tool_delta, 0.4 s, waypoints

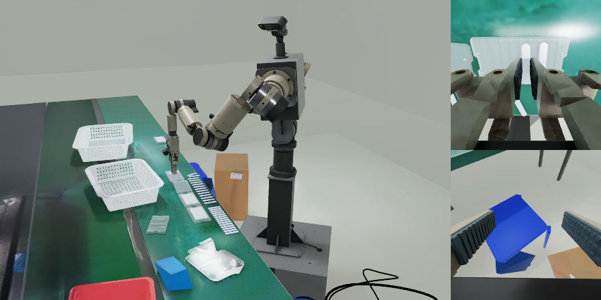R -134 818 2615, -72 65 22, 30 1 95, 76. L -245 801 1908, 0 100 0, -34 0 94, 9. Base. Head 50 48. Camera 832, 0 34 94, 100 0 0

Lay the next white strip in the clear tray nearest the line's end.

R500500500 L500499506500500501506 B500500500 E500500
